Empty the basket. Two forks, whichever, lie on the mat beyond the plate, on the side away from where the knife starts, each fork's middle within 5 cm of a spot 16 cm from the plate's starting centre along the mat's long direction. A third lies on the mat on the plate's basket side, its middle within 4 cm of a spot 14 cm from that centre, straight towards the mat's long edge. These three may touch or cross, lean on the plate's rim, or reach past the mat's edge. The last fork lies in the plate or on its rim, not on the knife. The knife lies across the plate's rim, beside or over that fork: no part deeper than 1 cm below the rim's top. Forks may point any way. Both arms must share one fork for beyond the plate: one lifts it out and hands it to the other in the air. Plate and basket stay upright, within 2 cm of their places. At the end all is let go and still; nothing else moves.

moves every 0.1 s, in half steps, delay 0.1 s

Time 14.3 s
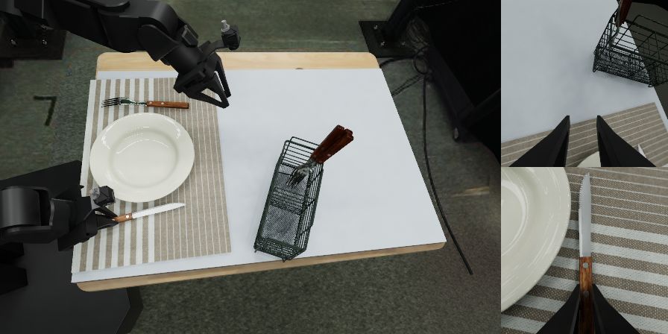C564 R451661293555582518531500405011e379641226 L509623341575562474487476404028e409604393

R504456491500500500490 L603462453488494454500
R503424497501498498490 L606462457488494454500e546516424
R516410524505492493490 L608474462491494464500e556502421
R521418545507486494490 L612482468490494470500
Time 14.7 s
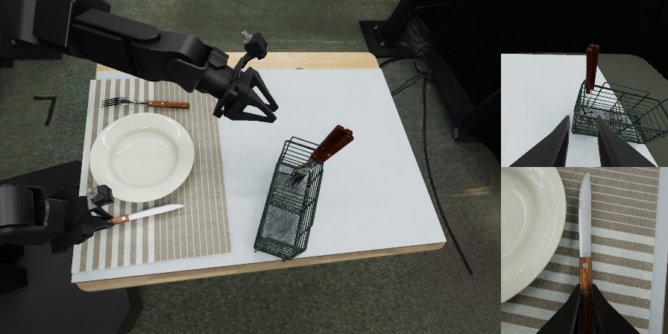C564 R452652291552584518533499406011e382642227 L530613328591529472479475405028e419605379

R516448535507492494490 L601504485497494486500
R503474520506498496490e492504525 L587524503499492502500
R487494510e476500516 L549524518498492506500
R487498506 L517520522500494506500
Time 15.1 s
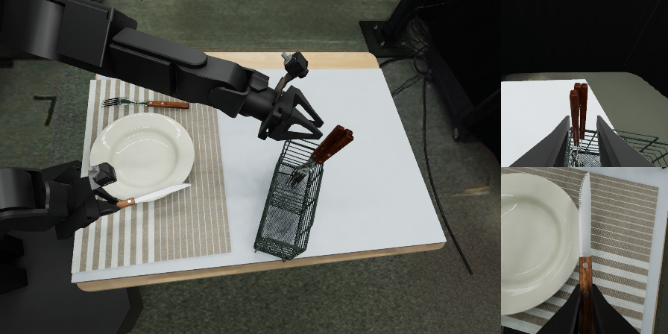C564 R455645296554582522538500408011e388643230 L547613323594523473479477405028e429599367

R490500498 L501508520
R490500498 L500506517
R491500501 L500506517
R495498502 L500506517
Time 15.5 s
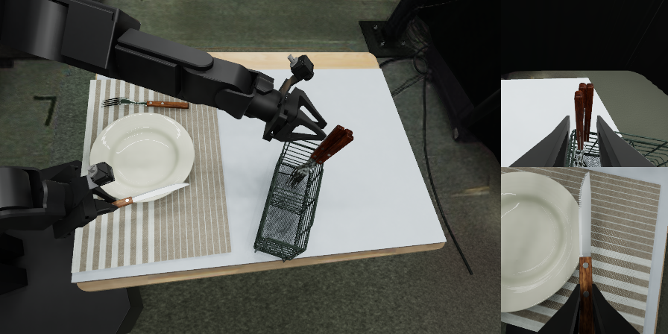C564 R454646296553582521538500407011e386643231 L547614324594523473479477405028e431598366

L500504511
L500502511
L499502508
L499502508
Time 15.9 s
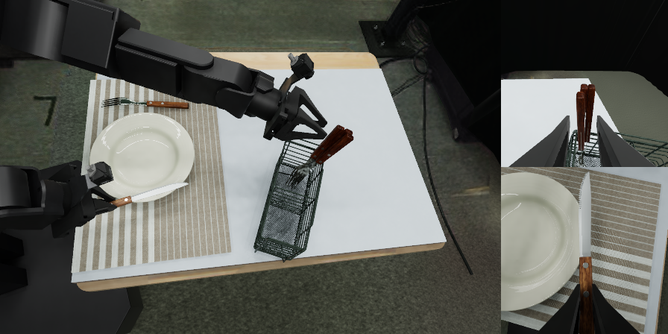C564 R454645296553582522538500407011e386643232 L547613324594523474479476405028e431598366

L499502508
L500502506
hold
hold
hold
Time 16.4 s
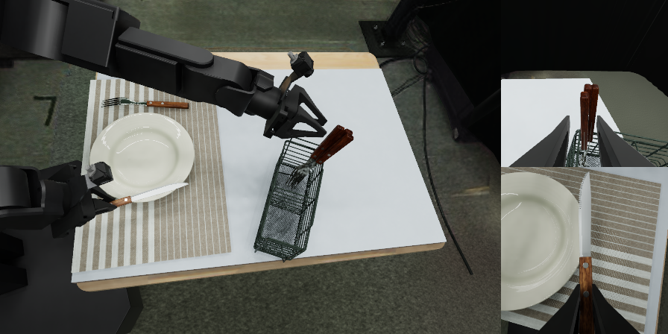C564 R454645296553582522537500407011e387643233 L547614325594523474480476405028e431597366

R514504529500492500490 L511504494
R528506559500484500490 L523506490
R535508573503482499490 L530512489
R533508567501484498490 L534492470
R514522545499488502490 L522484466
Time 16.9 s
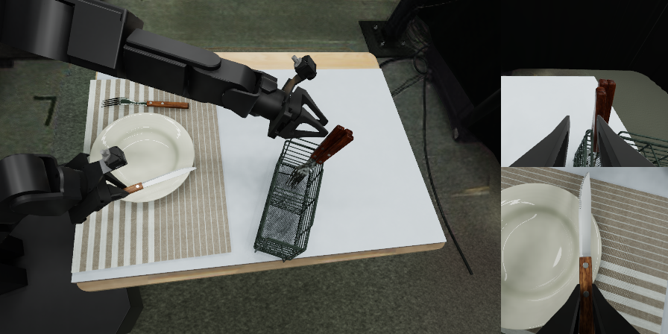C564 R459646305552581526545500411011e392644236 L551617327594523475481476405028e433595364

R510528530499494502490 L512488477
R505530515 L504492484
R501532513 L502490484
R498522510 L503488482
